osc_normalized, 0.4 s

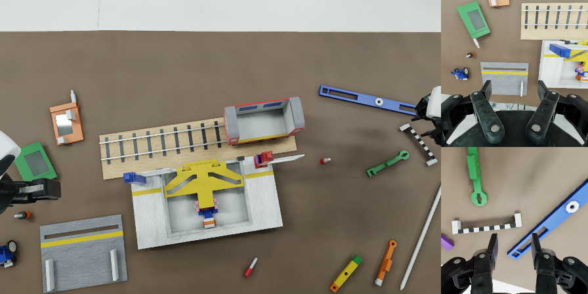R 628 -519 105, 7 -9 -99, 89 46 2, 41. L 447 341 323, -6 3 -100, 16 -99 -4, 73. Camera 454 15 873, 15 -1 -99, 0 -100 1

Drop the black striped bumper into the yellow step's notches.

[0.005, -0.010, -0.106, 0.004, 0.011, 0.009, 0.07, -0.083, 0.226, -0.223, -0.005, -0.016, 0.006, -0.68]
